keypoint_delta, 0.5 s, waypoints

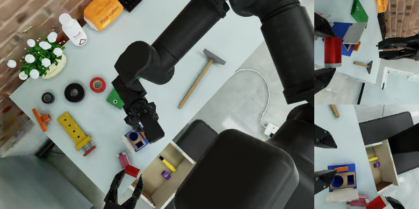R -41 840 69, 15 96 -25, -86 0 -52, 44. L -87 906 -103, 40 21 89, 91 -17 -37, 61. Camera 998, 0 99 17, 100 0 0

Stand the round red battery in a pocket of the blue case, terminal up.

R432429546470511496433502553 L425497514436429531522447494
